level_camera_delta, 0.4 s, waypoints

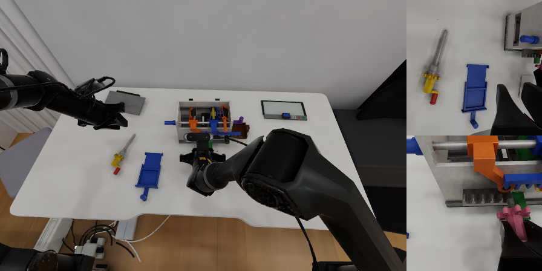R -2 615 340, 0 64 76, 100 0 0, 16. L -247 478 352, 37 89 26, 92 -39 4, 22. Camera 684, 0 84 54, 100 0 0

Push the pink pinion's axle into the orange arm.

R499500508500499500484 L500500500500500500501
